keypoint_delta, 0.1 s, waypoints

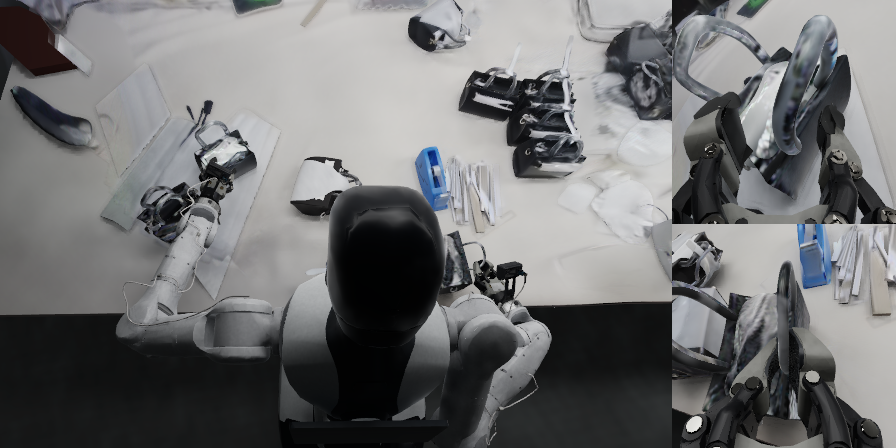R 421 1134 256, -32 31 89, 92 31 23, 6. L -370 1117 576, 16 22 96, 85 47 -25, 58. Camera 1327, 0 95 32, 100 0 0

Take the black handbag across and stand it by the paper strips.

R501502500464488491536512509 L501501504467482510534519490
